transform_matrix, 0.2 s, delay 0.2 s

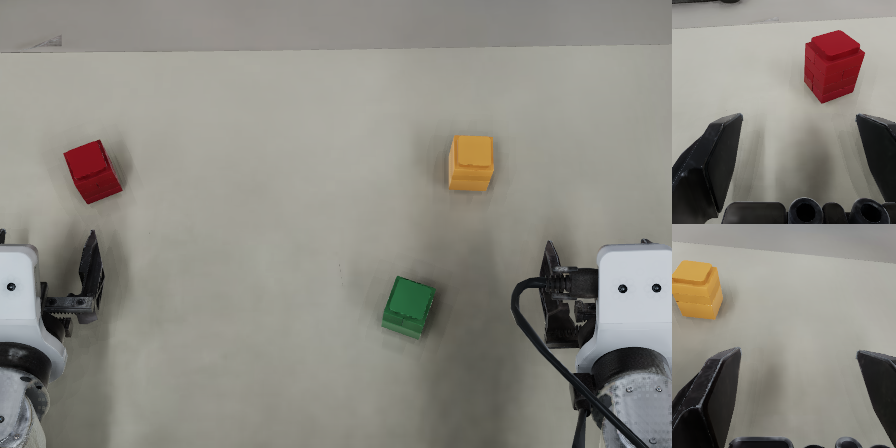R 332 -191 56, 91 1 -42, 6 -99 11, 64. L 327 231 34, 94 8 -33, 6 -100 -5, 65. Camera 84 -8 685, 38 2 -92, 6 -100 0
right matrix: 0.417 0.059 0.907 0.332 0.127 -0.992 0.006 -0.191 0.900 0.113 -0.421 0.056; gripper: 0.064
left matrix: 0.331 0.063 0.942 0.327 -0.029 -0.997 0.077 0.231 0.943 -0.053 -0.328 0.034; gripper: 0.065

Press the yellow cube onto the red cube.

right matrix: 0.499 0.059 0.864 0.362 0.083 -0.996 0.020 -0.145 0.862 0.062 -0.502 0.065
left matrix: 0.323 0.236 0.916 0.351 0.048 -0.971 0.233 0.210 0.945 -0.031 -0.326 0.055; gripper: 0.064
